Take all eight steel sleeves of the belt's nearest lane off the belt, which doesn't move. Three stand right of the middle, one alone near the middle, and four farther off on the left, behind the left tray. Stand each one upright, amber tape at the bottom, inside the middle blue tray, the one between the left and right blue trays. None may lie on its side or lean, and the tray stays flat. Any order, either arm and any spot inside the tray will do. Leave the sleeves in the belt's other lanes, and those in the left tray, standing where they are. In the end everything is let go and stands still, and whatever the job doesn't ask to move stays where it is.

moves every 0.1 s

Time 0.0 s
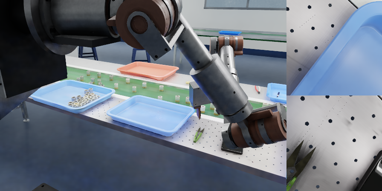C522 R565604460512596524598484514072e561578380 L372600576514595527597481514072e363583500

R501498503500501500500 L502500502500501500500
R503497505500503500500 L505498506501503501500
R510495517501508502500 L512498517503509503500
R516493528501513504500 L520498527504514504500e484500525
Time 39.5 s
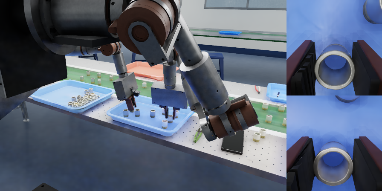C522 R529614474509597523594500465028e549581394 L488615498524597492469500405028e393553511

R500499500501500500513 L500499500500499500513
R500495500 L500494500
R500490500 L500490500
R502474500 L499475501
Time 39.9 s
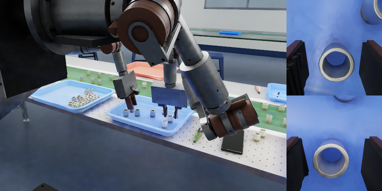C522 R530611473509597523594499465037e550580395 L487612498524597492469500405036e393552511

R502460499e514483520 L498461501
R511460493e522480511 L489461505
R521464485 L479465509
R531479476501500500504 L467480514500500500505
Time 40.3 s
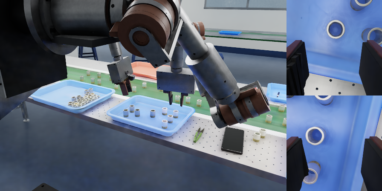C522 R536595468509597524594500465038e559572397 L480596500524597492469500405038e390551518

R538492469 L458494517500500500505e469518528
R536499469e536483457 L461499516
R531501472e539474457 L465501514
R521501481 L479501508
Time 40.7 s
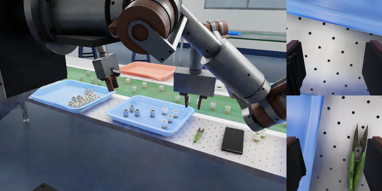C522 R549594456509597524594500465040e573565382 L465595507524597493469500405041e379557526

R510501490 L490501504
R503500496 L496500502
R502499499e498502501
Re496505502
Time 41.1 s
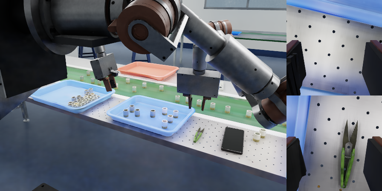C522 R551594455509597524593500464040e577561378 L463595507524597492469500405041e377558527

hold
hold
hold
hold
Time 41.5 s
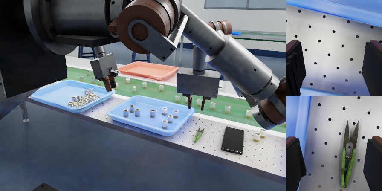C522 R551594455509597524593500465040e577562378 L463595507524597492469500405041e377558527

hold
hold
hold
hold
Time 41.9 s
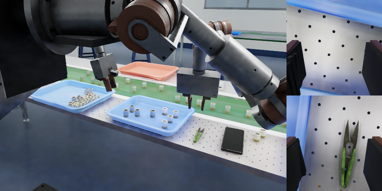C522 R551594455509597524593500465040e577562378 L463595507524597492469500405041e377558527

hold
hold
hold
hold
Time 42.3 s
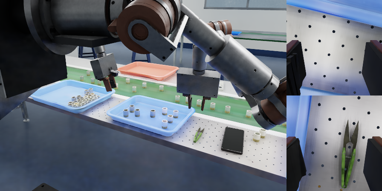C522 R551594455509597524593500464040e577562378 L463595507524597492469500405041e377558527

done
